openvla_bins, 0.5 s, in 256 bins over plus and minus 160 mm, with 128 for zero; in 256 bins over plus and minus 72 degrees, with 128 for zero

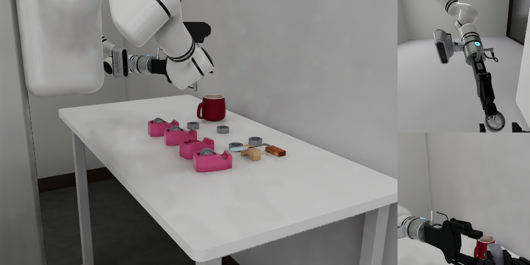R -6 -177 1234, 2 -13 99, 100 1 -2, 18. L -35 -183 1278, 76 16 -63, 0 97 25, 47. Camera 440, 0 -96 -29

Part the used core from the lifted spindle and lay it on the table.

128 128 128 128 128 128 0 137 130 120 128 128 128 13
